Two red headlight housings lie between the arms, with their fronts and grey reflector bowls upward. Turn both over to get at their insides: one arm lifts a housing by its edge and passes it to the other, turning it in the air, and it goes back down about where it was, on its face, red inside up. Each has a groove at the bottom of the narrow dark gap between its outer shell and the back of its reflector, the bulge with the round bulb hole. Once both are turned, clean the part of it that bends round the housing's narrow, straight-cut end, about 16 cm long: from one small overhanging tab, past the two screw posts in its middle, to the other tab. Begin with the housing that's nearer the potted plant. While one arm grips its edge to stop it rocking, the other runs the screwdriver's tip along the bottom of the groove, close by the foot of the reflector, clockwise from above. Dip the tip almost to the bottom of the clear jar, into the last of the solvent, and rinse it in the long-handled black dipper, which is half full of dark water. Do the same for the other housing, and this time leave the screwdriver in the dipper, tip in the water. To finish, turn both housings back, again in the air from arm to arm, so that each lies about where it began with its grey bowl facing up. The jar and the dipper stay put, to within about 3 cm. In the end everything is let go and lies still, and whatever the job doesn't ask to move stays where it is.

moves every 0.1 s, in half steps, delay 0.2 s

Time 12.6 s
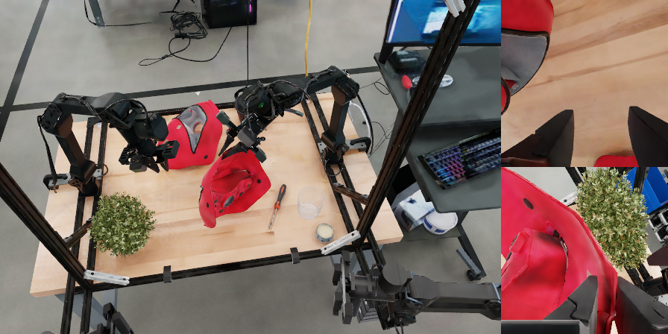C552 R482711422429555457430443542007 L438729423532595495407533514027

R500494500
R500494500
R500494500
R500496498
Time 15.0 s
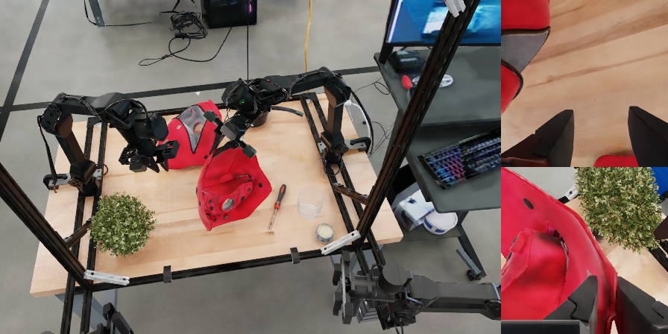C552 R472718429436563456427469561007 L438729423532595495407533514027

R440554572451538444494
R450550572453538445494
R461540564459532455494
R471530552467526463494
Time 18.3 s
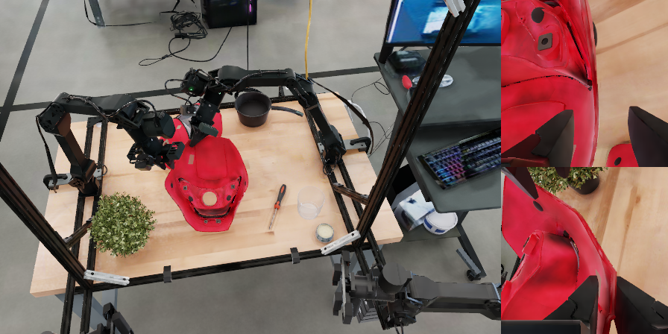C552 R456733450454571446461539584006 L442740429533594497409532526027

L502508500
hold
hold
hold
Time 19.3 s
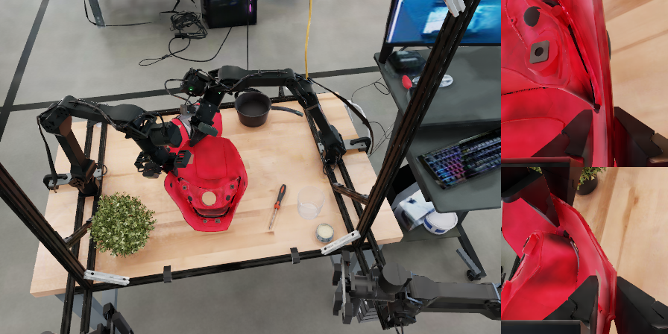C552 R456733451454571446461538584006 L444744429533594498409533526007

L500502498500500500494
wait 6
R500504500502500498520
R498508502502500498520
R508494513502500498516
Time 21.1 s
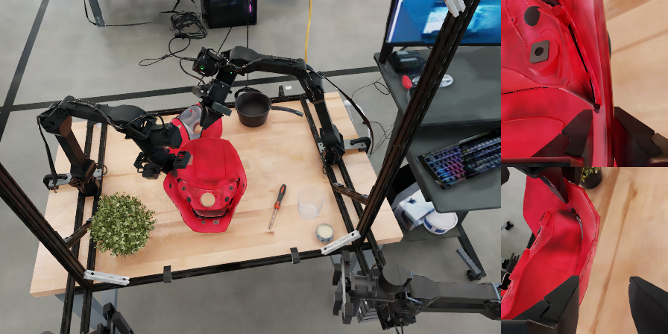C552 R467724464455567440456542579025 L443745429532595498409532526007

R540544552489488508500
R524528532495492505500
R524530530495492505500
R533534537491490508500
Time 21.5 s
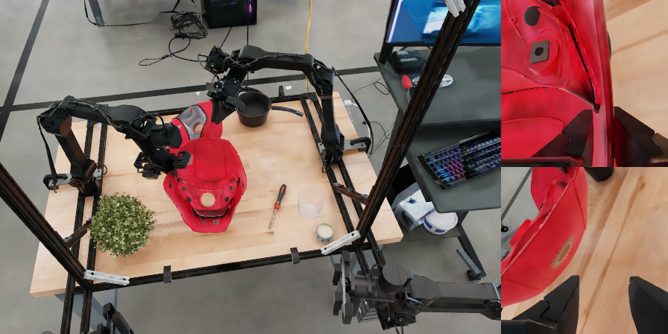C552 R475730474456559432447544572025 L443745429532595498409532526007

R524532532492494503500
R524530530495494505500
R533540535493492505500
R524532532495494505500
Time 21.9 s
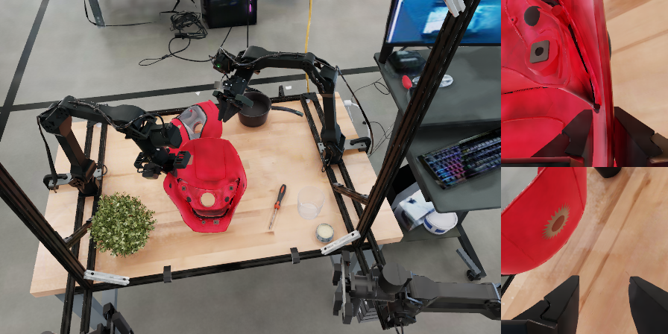C552 R480734479458553426441546567025 L443745429532595498409532526007

R523534528495494505500
R528536531493494505500
R526534530494496503500
R520528523496498503500
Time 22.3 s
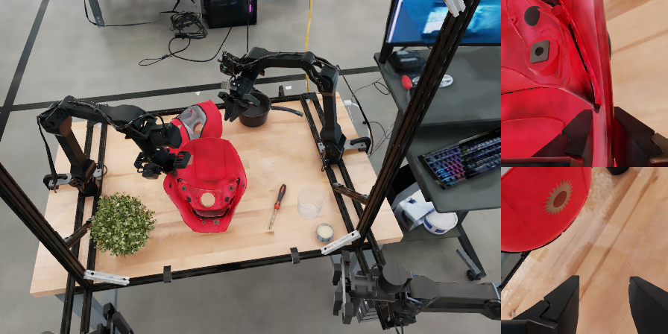C552 R486740486458546422435546561025 L443745429532595498409532526007

R520528521497498505500
R520528523495498505500
R517524517
R512518510498498500500
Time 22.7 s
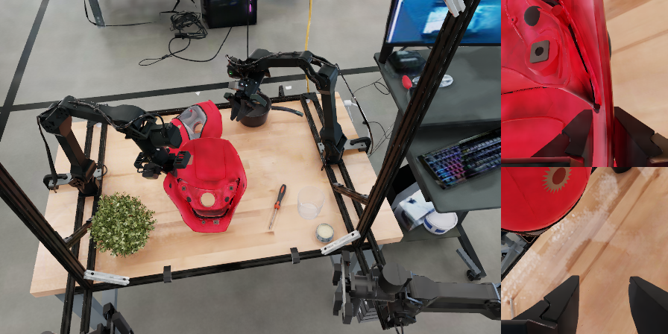C552 R490744490458542420433545559025 L443745429532595498409532526007

R510516508498498500500
R508514511
R508512509498500500500
R507514507
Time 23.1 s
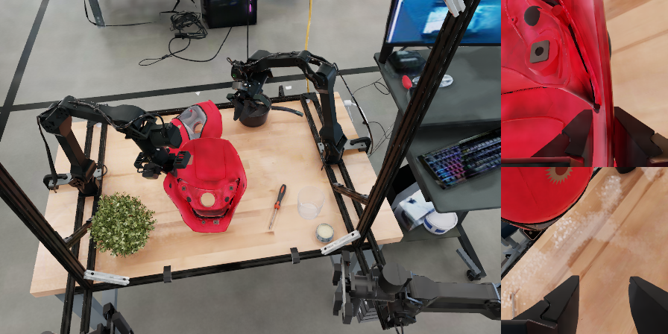C552 R492746492458539418431545557025 L443745429532595498409532526007

R507514507498500500500
R507514507
R508512509498500500500
R505510505
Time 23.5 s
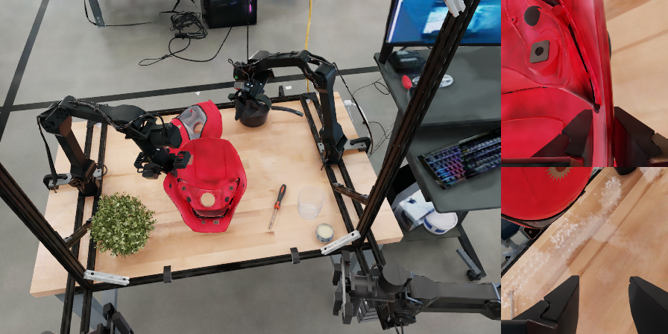C552 R493747493457537418430544557025 L443745429532595498409532526007

R502508502
R502508500
R502508502
R500508502
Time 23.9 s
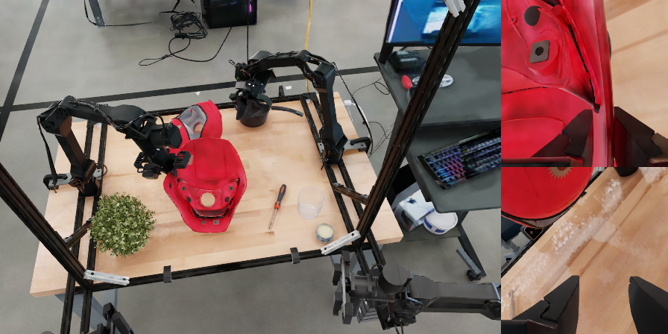C552 R494747493457536417430544556025 L443745429532595498409532526007

R500506502
R500504500
hold
hold
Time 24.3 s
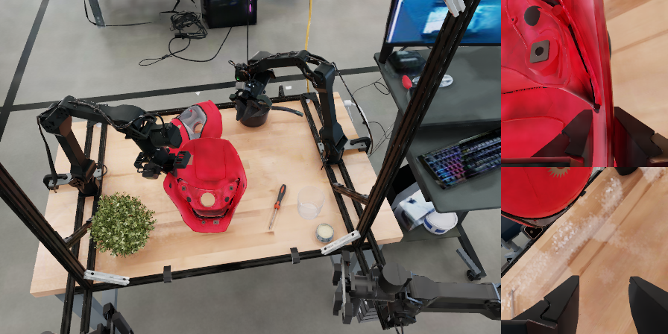C552 R494748494457537417430545556025 L443745429532595498409532526007

L500506500498498500494
L501518504490494500494
L501538504482490499494
L501552504473486499494
L497564507469482499494
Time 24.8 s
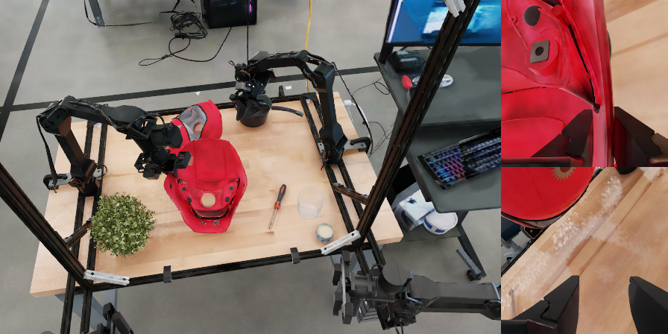C552 R494748494457537418430545556025 L444748430533594493408533521007

L492568510465480498494
L488568510463480499494
L483564509465482496494
L479560506467484498494
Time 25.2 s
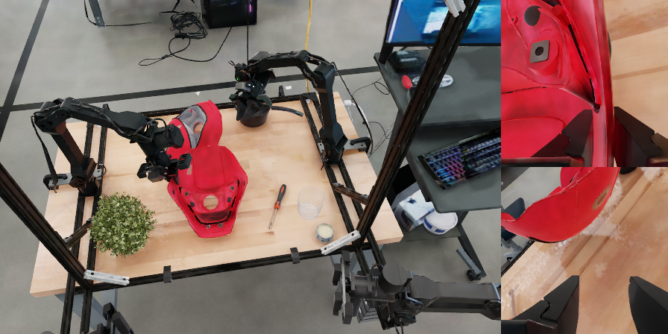C552 R494748494457537418430545556025 L442761432536590477407537500007

L478550504471488497494
L480536504479490498494
L486520501487494496494
L494508501494498499494
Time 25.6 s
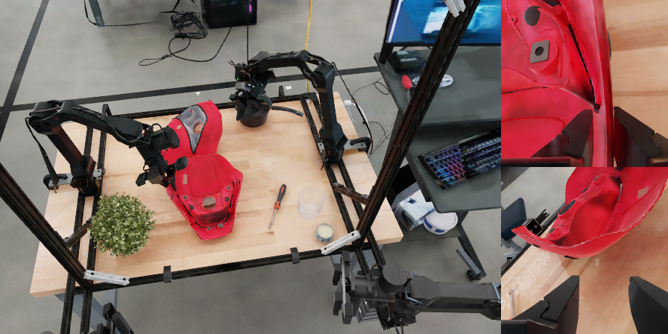C552 R494748494457537418430545556025 L438771433541584463409537483007

hold
hold
hold
hold
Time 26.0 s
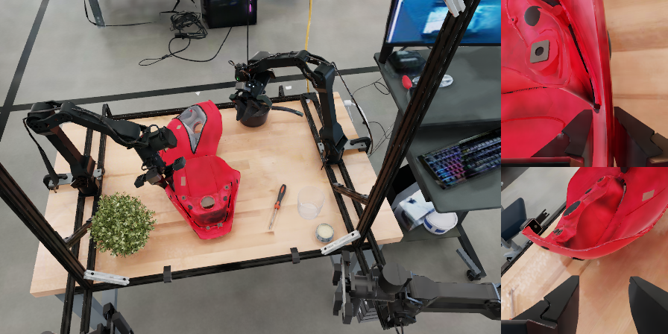C552 R494748494457537418430545556025 L437772433542582462409537480007

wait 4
L500504498
L502506498
L500508500
L498508502
L498510502
L500508500
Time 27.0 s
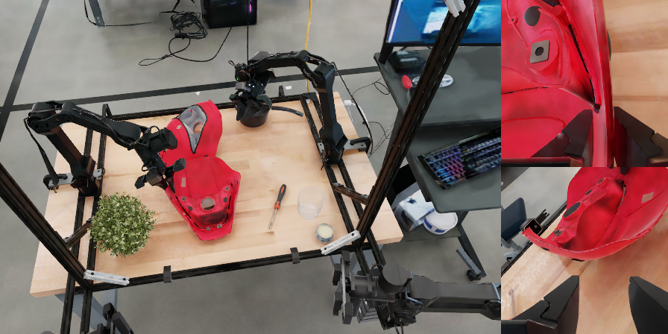C552 R494748494457537418430545556025 L437773433542582462409537481007

L500508500
L500508500
L498508500
L498508500
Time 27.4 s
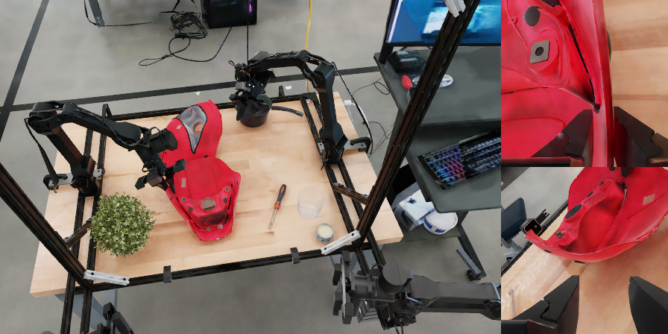C552 R494748494457537418430545556025 L437775433542582462409537481007

L498510500
L500500500
L500500500
hold
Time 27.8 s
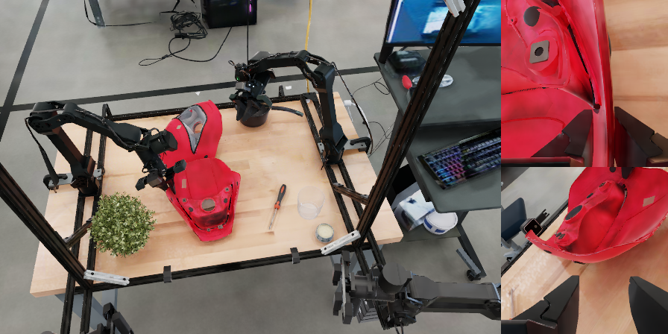C552 R494748494457537418430545556025 L437775433542582461409538481007

hold
hold
R490512512503500506500
R467538541508500519500
R442570572514502532500
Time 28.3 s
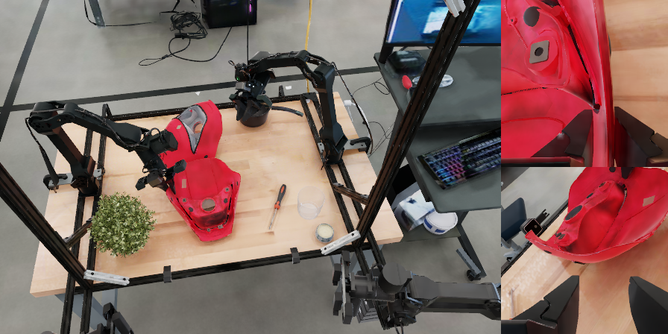C552 R493749494457537418430544556025 L437775433542582461409537481007

R433588589518502541500
R442586584517502538500
R464562557513502526500
R484528525506500511500
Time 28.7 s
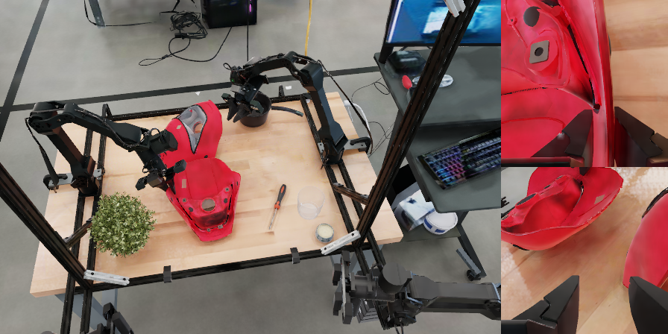C552 R482765510447534422423519561025 L437775433542582461409537481007

R496504503
hold
hold
hold
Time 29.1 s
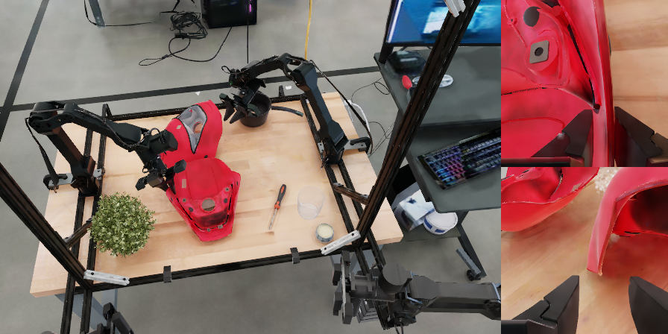C552 R480769512446533423422515561025 L437775433542582461409537481007

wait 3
R497502496
R490508490
R480514477
R474518468
R470518461
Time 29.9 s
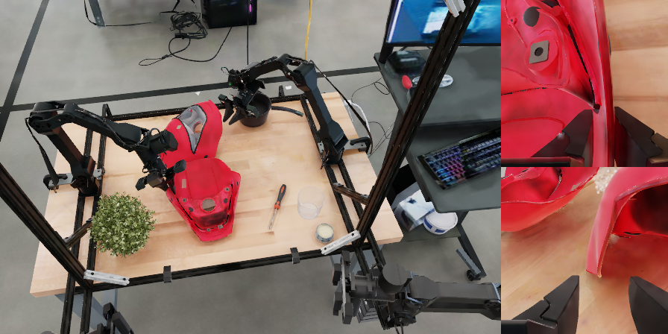C552 R478770510446533423422515561025 L437775433542582461409537481007

R472516458
R475512462
R480506467
R488504480
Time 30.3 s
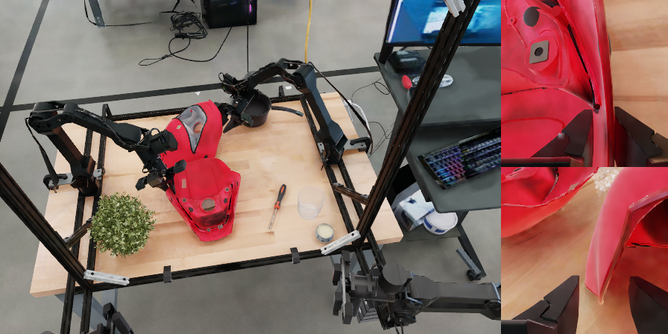C552 R473773502446533423422515561025 L437775433542582461409537481007

R496502491
R500500498
hold
hold
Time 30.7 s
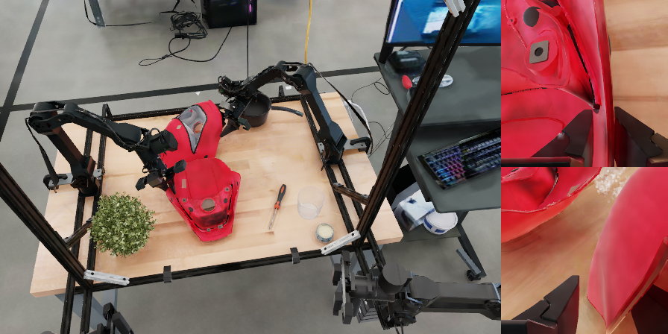C552 R472774500446533423422515561025 L437775433542582461409537481007

hold
hold
R500500500500500502474
R500502500500500500474
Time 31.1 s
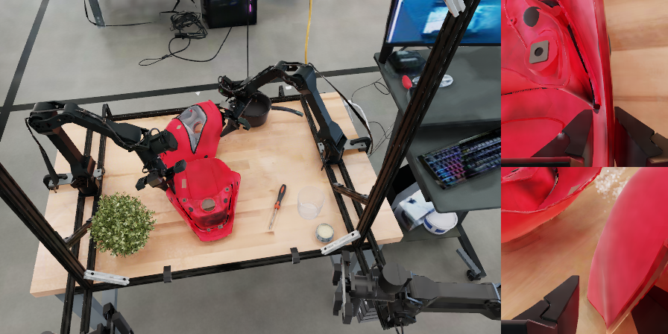C552 R471774500446533423422515561025 L437775433542582461409537481007

R500500500500500500486
R500500500500500500495
R500500500500500500495
R500500500500500500495
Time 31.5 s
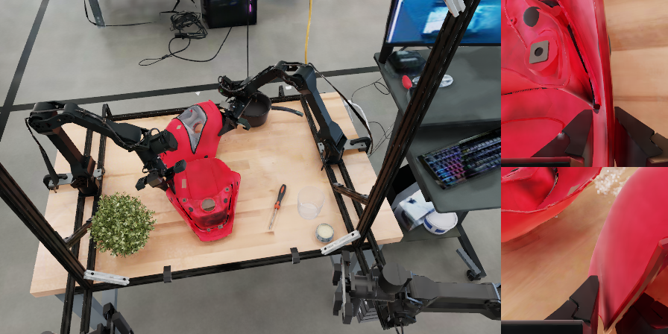C552 R471774500446533423422514561006 L437775433542582461409537481007

R500480500498500502495
R500458498
R500448500505498507495
R499448504514498512495
R499466508526498518495
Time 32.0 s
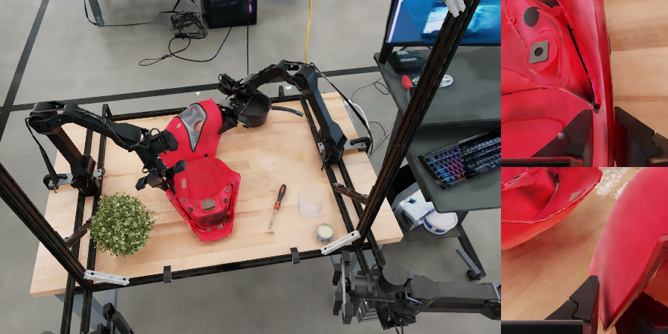C552 R472769500445533423423515562006 L437775433542582461409537481007

R498482513530498519495
R496494513534498520495
R497498515535498522495
R497498515535496522495
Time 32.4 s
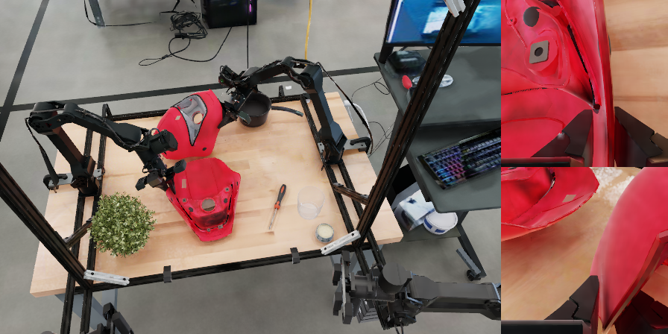C552 R471765502443541429421495561006 L437775433542582461409537481007

R497498515534496520495
R497496515536496520495
R497496515536498520495
R497492515536496520495
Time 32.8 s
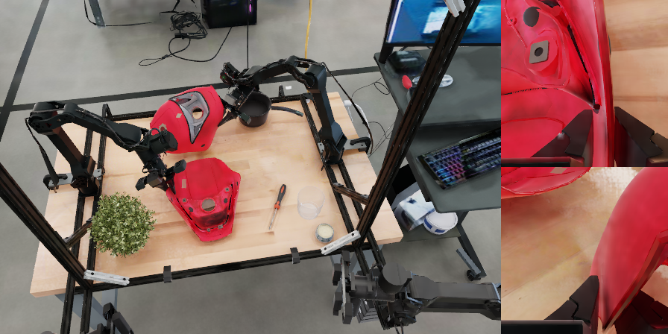C552 R471766506438549438422470555006 L437775433542582461409537481007

R497490515536496520495
R499488514536496520495
R499488514536498520495
R497486515534496520495
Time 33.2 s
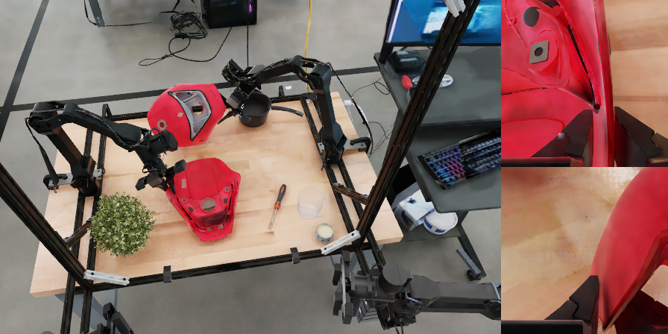C552 R470765509433555449426449542006 L437775433542582461409537481007

R497484515534496520495
R497484515536496520495
R497482515536496520495
R497480515536496520495
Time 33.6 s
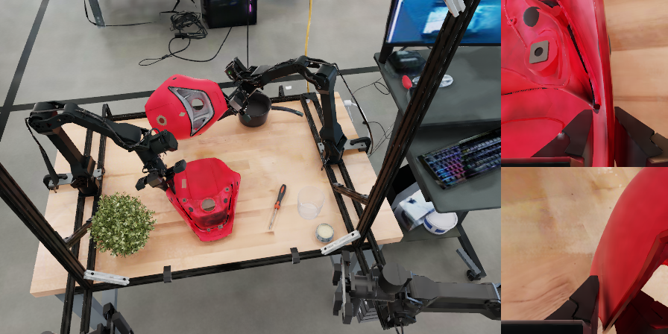C552 R470763512427556461432431526006 L437775433542582461409537481007

R497482515534496520495
R497482517534496520495
R497480517536496520495
R497480517536496520495
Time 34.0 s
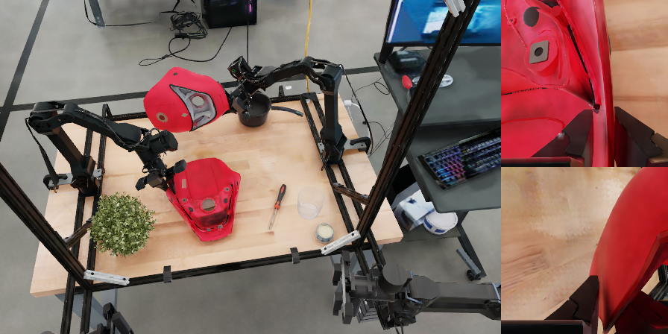C552 R469760516421555471441419506006 L437775433542582461409537481007

R495480515536496520495
R495482515536496520495
R497482517536496520495
R497478519536496520495
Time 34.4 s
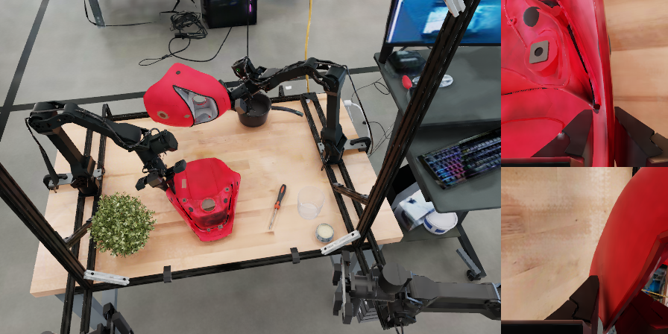C552 R468758519416550481452414484006 L437775433542582461409537481007

R497478519536496518495
R497480517536498518495
R499480514536498518495
R501480514531498517495
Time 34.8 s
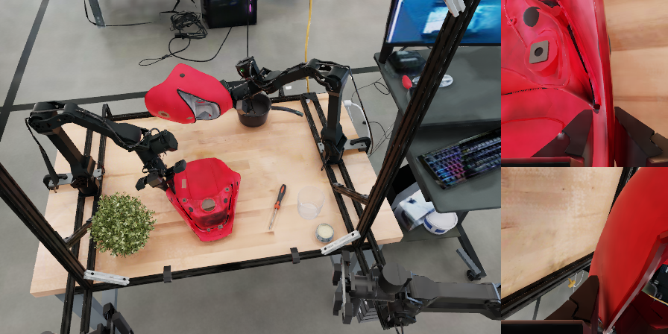C552 R468754523410543490464415461006 L437775433542582461409537481007

R500482512529498513495
R500484510524498510495
R499486508520500509495
R501490504509500506495
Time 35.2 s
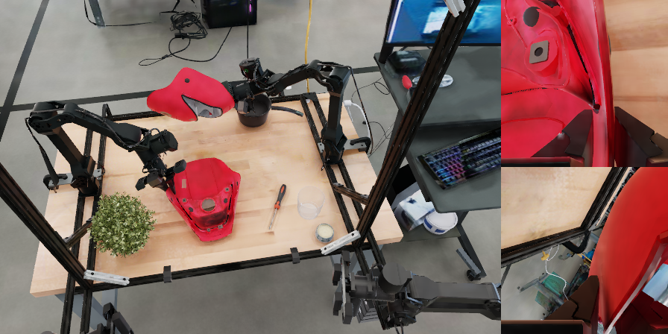C552 R467752526407536496472422445006 L437775433542582461409537481007

R500492500
R500494500
R500494498
R500494498
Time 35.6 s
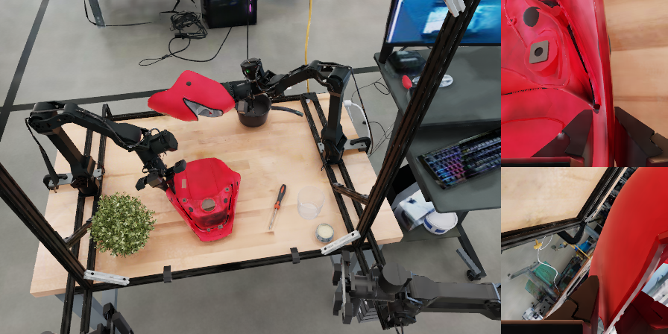C552 R467751526406534497474423441006 L437775433542582461409537481007

R500494500
hold
hold
hold
hold
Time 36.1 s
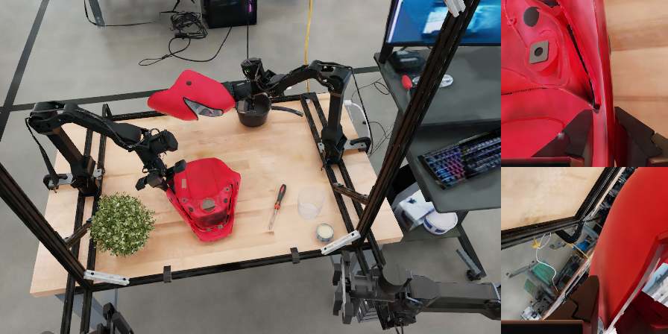C552 R467750526406534497474423441006 L437775433542582461409537481007

L498502500500500500520
L500500500500500500520
L500500500500500498516
hold
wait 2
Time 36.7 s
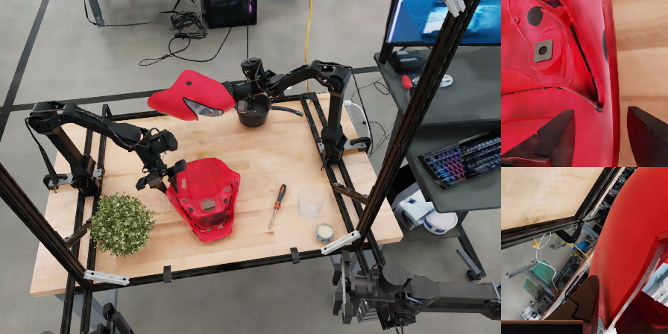C552 R467750526406534497474423441006 L437775433543582461410538481025

hold
L491484508
L482468515
L474446527
L470432534498498498500
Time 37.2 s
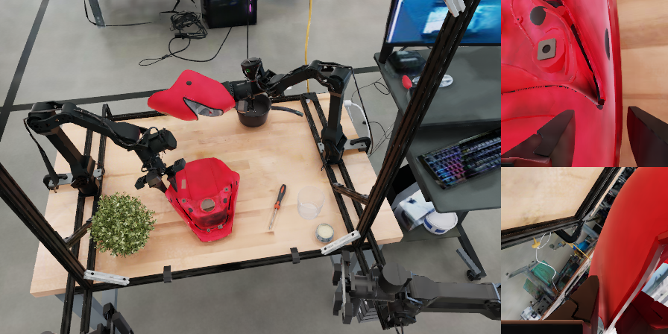C552 R467750526406534497474423441006 L436772434543582461410538481025

L475418539493490495500
L482412544489484494500
L492408548484480493500
L494410548482480491500
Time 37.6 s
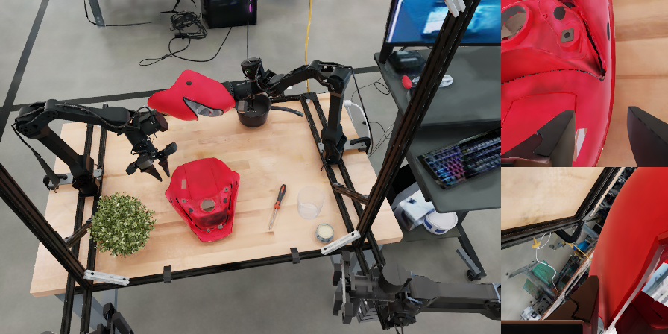C552 R467750526406534497474423441006 L431757442547579461412539474025

L496410547482480491500
L495412550482478491500
L495412552482478491500
L495416552480478491500
